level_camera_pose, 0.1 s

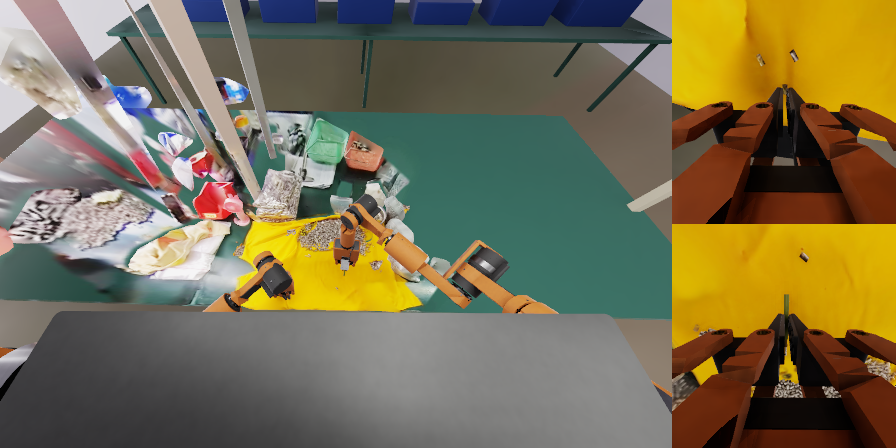R 36 827 330, 0 100 0, -99 0 13, 4. L -179 855 228, 0 100 -1, 99 0 17, 4. Base. Camera 878, 0 84 54, 100 0 0
R509707332500600500401500513004 L455714307500600499599500517004 B500500500

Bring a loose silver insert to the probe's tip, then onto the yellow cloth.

R509705333500600500408500540000 L455707307500600499599500517000
